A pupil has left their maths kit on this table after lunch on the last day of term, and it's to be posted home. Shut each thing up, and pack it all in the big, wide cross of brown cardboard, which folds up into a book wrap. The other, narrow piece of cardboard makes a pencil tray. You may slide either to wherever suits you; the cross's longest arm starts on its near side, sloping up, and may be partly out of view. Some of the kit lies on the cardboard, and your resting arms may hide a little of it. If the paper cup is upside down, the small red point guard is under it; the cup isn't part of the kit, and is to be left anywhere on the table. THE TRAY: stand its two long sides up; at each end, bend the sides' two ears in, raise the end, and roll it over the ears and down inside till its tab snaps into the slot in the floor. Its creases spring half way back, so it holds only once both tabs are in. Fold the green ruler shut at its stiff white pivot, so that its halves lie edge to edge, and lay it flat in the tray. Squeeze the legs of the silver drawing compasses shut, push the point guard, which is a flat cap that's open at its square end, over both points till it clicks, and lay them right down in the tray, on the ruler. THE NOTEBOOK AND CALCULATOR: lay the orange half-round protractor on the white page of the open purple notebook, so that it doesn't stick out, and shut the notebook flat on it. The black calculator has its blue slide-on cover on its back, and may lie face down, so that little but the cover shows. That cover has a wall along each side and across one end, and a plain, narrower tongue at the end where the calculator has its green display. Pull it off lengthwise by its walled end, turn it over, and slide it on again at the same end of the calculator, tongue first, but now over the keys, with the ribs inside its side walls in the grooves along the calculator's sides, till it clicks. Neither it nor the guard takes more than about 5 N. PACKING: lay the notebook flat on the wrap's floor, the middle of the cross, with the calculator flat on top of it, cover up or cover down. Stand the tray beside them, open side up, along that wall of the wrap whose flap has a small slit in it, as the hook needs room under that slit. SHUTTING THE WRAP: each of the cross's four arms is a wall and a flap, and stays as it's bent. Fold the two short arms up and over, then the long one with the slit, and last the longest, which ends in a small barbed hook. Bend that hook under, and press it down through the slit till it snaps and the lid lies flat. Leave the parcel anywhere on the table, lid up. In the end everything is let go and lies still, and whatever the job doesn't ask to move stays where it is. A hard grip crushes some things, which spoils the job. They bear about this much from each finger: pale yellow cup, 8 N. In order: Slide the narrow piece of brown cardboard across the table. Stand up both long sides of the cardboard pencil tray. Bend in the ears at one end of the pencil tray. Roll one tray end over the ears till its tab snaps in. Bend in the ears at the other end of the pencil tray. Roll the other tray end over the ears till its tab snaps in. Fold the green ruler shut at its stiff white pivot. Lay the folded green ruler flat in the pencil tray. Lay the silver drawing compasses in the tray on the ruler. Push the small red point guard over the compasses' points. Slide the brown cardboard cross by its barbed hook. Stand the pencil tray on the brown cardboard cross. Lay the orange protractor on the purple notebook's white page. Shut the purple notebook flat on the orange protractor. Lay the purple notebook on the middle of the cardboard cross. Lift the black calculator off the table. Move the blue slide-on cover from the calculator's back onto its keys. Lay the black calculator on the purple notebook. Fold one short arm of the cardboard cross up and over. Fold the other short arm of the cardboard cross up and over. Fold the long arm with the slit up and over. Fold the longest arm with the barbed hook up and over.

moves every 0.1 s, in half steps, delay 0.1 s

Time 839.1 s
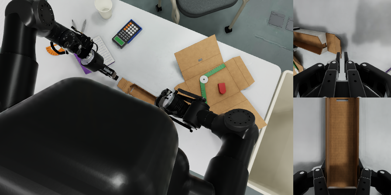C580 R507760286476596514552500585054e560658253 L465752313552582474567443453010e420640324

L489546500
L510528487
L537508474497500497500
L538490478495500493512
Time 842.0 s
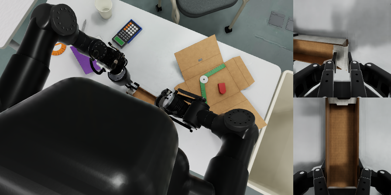C580 R507760286476596514552500585054e560658253 L481755302520597488584477450021e438640321

L503508497517502530494e550514479
L501514497513502525495
L499514498511502521500
L498512496506502510494
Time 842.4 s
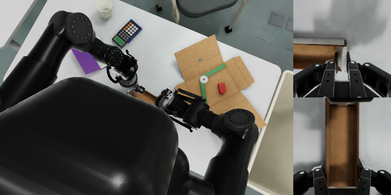C580 R507760286476596515552500585054e560658253 L481756303502600497586497449017e447642318

L498514496503502503494
L498510496500500500495
L498506496500500500494
L498504496500500500495
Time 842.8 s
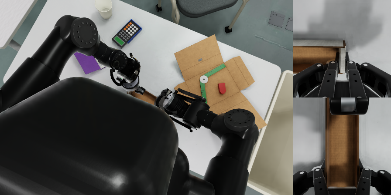C580 R507760286476596515552500585054e560658253 L481758303499600500586501448012e449643316

L498502496498500501488
L498502496498502501490
L498502496500500500491
L498502496500500500491
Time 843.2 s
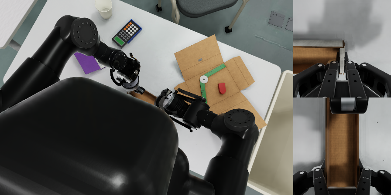C580 R507760286476596515552500585054e560658253 L481758303499600500586501448010e449644316

L498502496
L498502496
L498502496
L498502496
L498502496
L498502496
L498502496498502501514
L498500496498502501509
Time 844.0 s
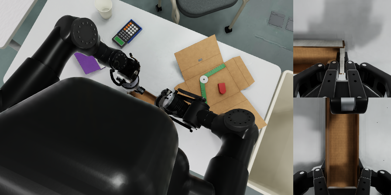C580 R507760286476596515552500585054e560658253 L481758303499600500586501448010e449643317

R500502500502500499514 L494450500498500496514
R500502500502500499506 L492398506497500493507
R499500498500498500516e496490510 L495424519500500494505
R499498498500498500511e496488512 L500472520e495468504
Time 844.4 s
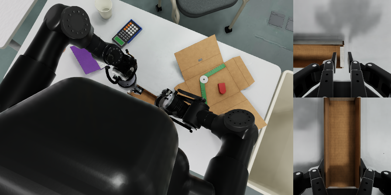C580 R507761286476596514552500585065e560658253 L480746303502600498585497448025e446635319

R500498504502500499508 L500496504e506490498
hold
hold
hold
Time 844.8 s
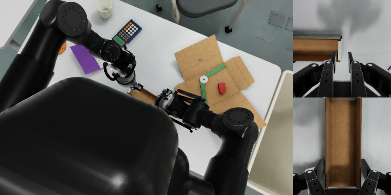C580 R507761286476596515552499585073e560657254 L479746303502600498585497448025e446632320

hold
R506470498
R509440496
R522428502
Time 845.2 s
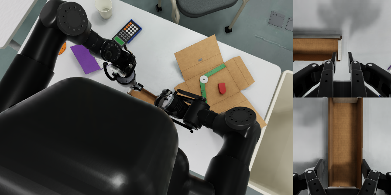C580 R507755285476596515552500586073e563654254 L480746303502600498585497448025e446631320

R529432503e537436511 Le513490495
R575456508499536498491e551454483 Le515490494
R620476517500570494491
R647492510500586496484
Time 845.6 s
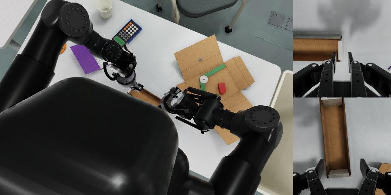C580 R516745287480596519566499575068e571646252 L480746303502600498585497447025e447631319

R646494507502584499488
R648500506503584503483e551482435
R645502509508586503488e540482445
R639520507504550500493
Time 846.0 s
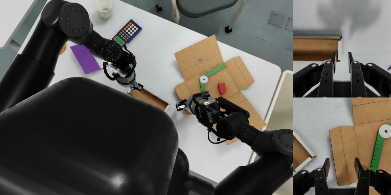C580 R548744290495595531599500515045e583645238 L480746303502600498585497448025e447630319

R625536504500514500500
R581526501
R529508497
hold
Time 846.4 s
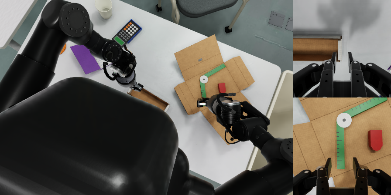C580 R564749291497595531600500509044e585644234 L480746303502600498585497448025e447630319

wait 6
R501516502
R502530504
R497532503
R494518502
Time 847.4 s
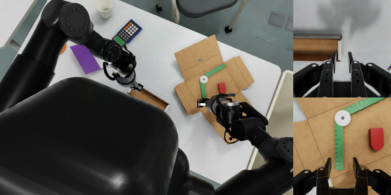C580 R565753291498595531600500509044e584646235 L480746303502600498585497448025e447630319

R494514502
R497516503
R496516502
R494516502
